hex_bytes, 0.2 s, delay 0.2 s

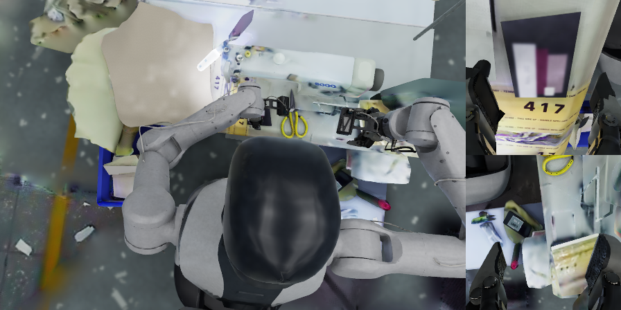R 350 950 151, -36 93 9, 23 0 97, 84. L 91 1221 242, 19 98 0, 0 0 -100, 86. Camera 1516, -1 100 8, 100 1 0

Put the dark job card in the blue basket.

8008008008008008004D17F480280380080080047A
